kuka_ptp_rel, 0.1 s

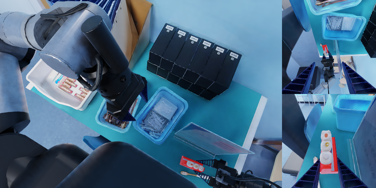R joints -17 -76 45 -86 41 -67 -32, 215 -236 81, -13 85 -51, 99 15 -1, 38. L joints -80 71 -33 -128 116 86 -81, 250 65 368, -1 -37 -93, 100 -4 0, 65. Camera 150 0 867, 27 16 -95, 50 -87 0

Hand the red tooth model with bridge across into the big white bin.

R: PTP_REL {A1 0.77, A2 -3.05, A3 -0.91, A4 -5.86, A5 -1.09, A6 3.19, A7 2.89}
R: GRIP(0.0)
L: GRIP(64.2)
